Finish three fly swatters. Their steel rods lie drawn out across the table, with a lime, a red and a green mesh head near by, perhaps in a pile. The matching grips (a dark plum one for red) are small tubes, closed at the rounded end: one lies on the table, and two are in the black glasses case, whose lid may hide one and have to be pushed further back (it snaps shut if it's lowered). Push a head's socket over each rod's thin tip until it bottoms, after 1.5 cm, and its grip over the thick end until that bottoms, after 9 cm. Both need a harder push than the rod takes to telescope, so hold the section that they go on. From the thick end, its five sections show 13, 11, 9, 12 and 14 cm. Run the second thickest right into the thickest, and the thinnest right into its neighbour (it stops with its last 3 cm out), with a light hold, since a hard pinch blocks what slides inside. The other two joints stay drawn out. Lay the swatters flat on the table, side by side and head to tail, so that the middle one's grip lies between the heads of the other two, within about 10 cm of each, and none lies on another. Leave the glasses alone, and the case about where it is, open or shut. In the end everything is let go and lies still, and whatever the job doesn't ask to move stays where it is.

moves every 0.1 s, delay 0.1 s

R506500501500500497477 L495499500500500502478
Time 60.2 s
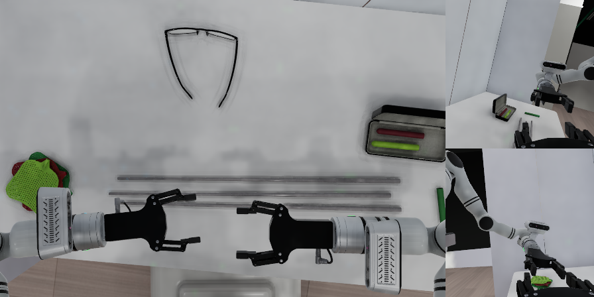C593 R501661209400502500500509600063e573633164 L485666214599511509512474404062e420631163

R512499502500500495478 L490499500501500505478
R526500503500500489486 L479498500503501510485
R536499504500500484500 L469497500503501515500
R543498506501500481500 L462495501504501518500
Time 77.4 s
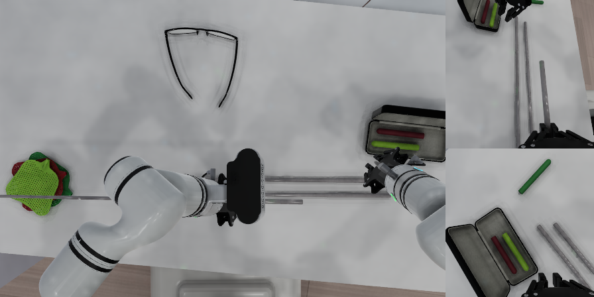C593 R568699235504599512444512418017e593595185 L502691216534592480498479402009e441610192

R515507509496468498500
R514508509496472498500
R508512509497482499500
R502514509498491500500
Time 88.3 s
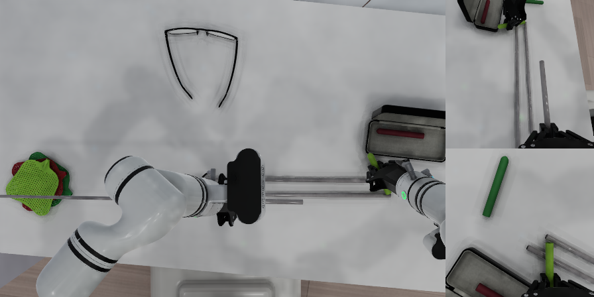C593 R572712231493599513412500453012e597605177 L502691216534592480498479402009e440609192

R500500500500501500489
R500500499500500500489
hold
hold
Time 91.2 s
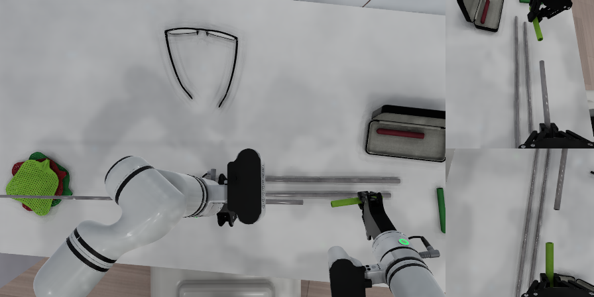C593 R559691218501594534489467594012e600618159 L502691216534592480498479402009e440608193

R485498498501508503490e484516500
R482500500
R487500501
R490500501
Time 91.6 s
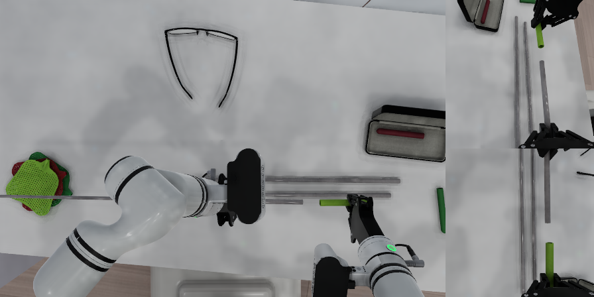C593 R553690217501594535501465594012e594623159 L502691216534592480498479402009e440607193

R496500500
R498500500
hold
hold
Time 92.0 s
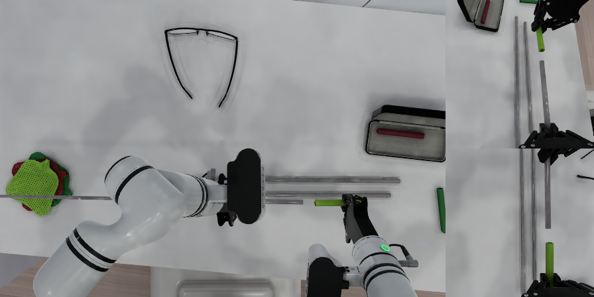C593 R551690217501594535501465594012e593624160 L502691216534592480498479402009e440607193

hold
R499500501
R497500501500501499490
R495500500
R493500500500500498490
R496501500
R495501501500500498490
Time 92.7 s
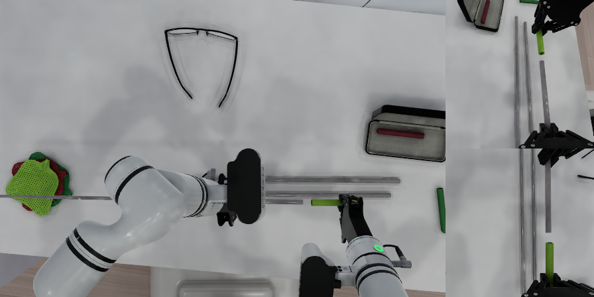C593 R550691217503594535501465594012e591625162 L502691216534592480498479402009e440607193

R495501500
R494500501500501499490
R497500500
R497500500
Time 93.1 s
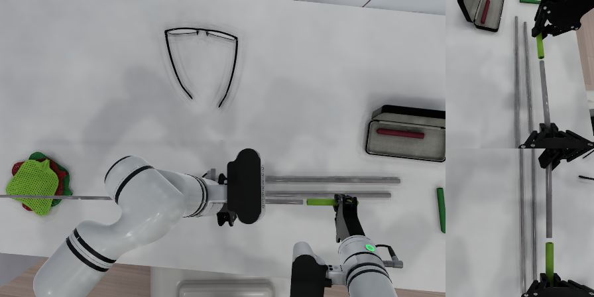C593 R548691217505594535501465594012e588626164 L502691216534592480498479402009e440607193

R498500500
hold
hold
hold
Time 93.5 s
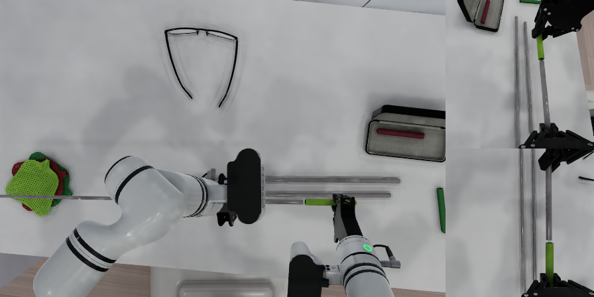C593 R547691217506594535501465594012e587626164 L502691216534592480498479402009e440607193

R499501500500500499504
R498501500
R497500500
R497500500
R496500500
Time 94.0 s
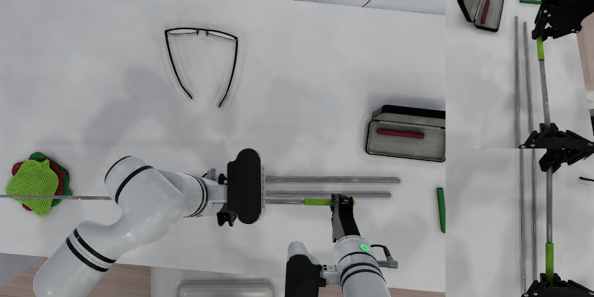C593 R547691217506594535501465594012e586626165 L502691216534592480498479402009e440607193

R496500500
R496500500
R495500500
R494500501e499496507
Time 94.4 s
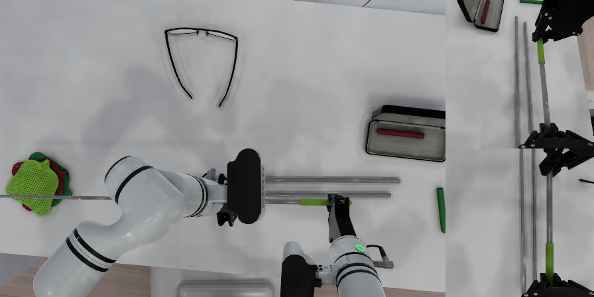C593 R545691217506594535501465594012e585627166 L502691216534592480498479402009e440607193

R493501501e499496508
R496500501
R496500500
R493500500
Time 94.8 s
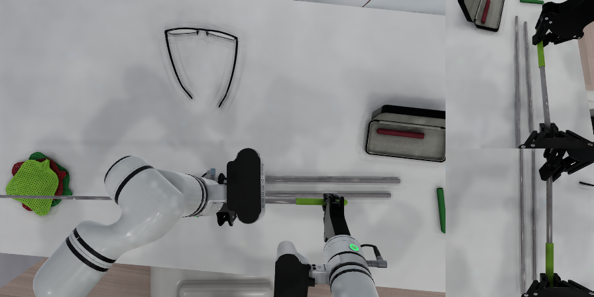C593 R543691217506593535501465594012e584626168 L502691216534592480499479402009e440607193

R494500500
R497500500
hold
hold
